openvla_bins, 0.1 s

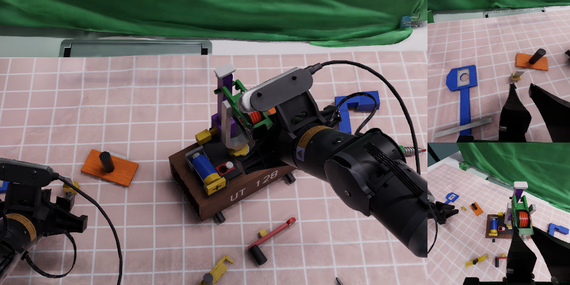R 67 -19 750, -37 -19 91, 85 -46 25, 32. L -248 88 883, 14 -25 96, 98 17 -10, 29. Camera 861, 0 -49 -87

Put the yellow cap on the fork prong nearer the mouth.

128 128 128 128 128 128 0 128 128 128 128 128 128 77
